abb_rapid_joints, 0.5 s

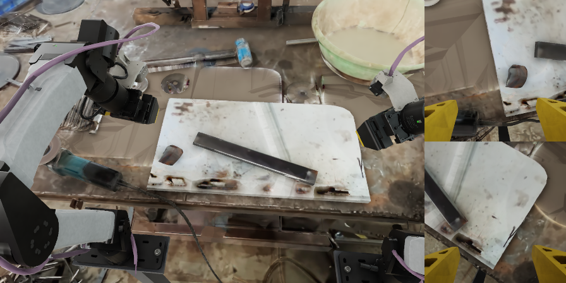R joints -3 62 58 -61 -19 -32, 244 -249 193, 41 31 -86, 56 -83 -3, 68. L joints -1 68 64 -64 4 9, 259 276 196, 37 -7 -92, -18 -98 0, 74. Camera -163 18 703, 57 11 -82, 10 -99 -7
T_ROB_R: MoveAbsJ [-3.1,62.2,57.6,-60.8,-19.2,-32.3], vmax, fine, tool0;
T_ROB_R: g_MoveTo 68.3;
T_ROB_L: MoveAbsJ [-0.8,68.0,64.4,-64.3,3.7,8.8], vmax, fine, tool0;
T_ROB_L: g_MoveTo 74.2;

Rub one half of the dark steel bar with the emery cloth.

T_ROB_R: MoveAbsJ [4.1,60.8,45.0,-49.3,-26.4,-41.8], vmax, fine, tool0;
T_ROB_R: g_MoveTo 67.6;
T_ROB_L: MoveAbsJ [-8.3,67.2,52.3,-53.2,2.1,6.1], vmax, fine, tool0;
T_ROB_L: g_MoveTo 73.5;
